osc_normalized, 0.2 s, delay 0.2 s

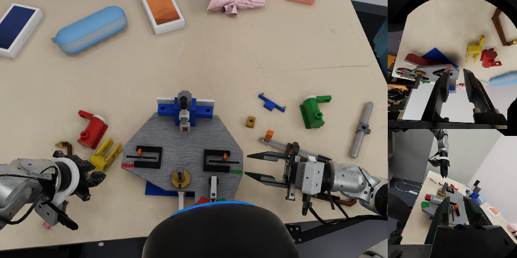R 234 -106 152, 29 96 -2, 85 -25 46, 26. L 270 184 110, 36 -34 -87, 69 73 0, 26. Camera 37 23 696, 46 -5 -89, -11 -99 0

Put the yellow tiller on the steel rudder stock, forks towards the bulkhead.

[0.000, 0.000, 0.000, 0.000, 0.000, 0.000, 0.33, 0.028, 0.052, -0.047, 0.006, -0.011, 0.017, 0.37]
